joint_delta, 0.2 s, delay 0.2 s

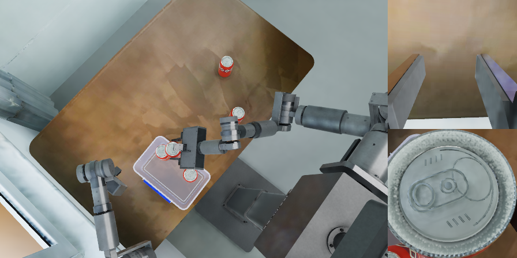R joints 140 -101 -128 -88 17 92 14, 486 53 236, 55 37 -75, 56 -83 1, 65. L joints -144 -85 143 -58 -46 98 49, 600 298 151, -10 0 -100, -99 -3 10, 33. Camera 337 107 1316, 13 -15 -98, -78 -63 0

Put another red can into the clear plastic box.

R524431451561505474521459 L499497500498499500499499
